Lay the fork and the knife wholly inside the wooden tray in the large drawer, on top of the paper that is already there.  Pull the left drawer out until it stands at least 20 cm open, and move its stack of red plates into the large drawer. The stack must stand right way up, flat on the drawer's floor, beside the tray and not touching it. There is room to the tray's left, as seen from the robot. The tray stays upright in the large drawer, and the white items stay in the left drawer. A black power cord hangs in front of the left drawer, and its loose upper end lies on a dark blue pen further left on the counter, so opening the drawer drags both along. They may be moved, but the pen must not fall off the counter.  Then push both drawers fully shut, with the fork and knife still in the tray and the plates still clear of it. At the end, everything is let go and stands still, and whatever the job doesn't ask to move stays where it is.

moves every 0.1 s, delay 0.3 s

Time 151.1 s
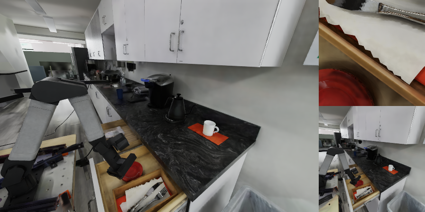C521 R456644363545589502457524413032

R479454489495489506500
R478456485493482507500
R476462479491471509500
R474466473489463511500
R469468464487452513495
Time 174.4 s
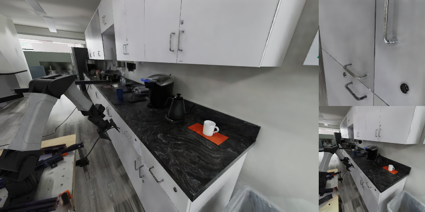C521 R428628421546583533568444547073

R500499502
R500499502
R500499502
hold
hold
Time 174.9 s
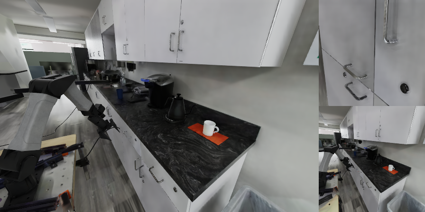C521 R428628421546583533568444547073

done
